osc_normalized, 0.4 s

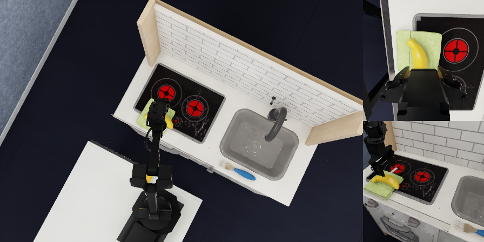R 292 152 81, 1 0 -100, 100 8 1, 52. Camera 147 0 1445, 11 6 -99, 50 -86 1

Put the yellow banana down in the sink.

[0.006, 0.016, -0.004, 0.000, 0.000, 0.000, -0.89]
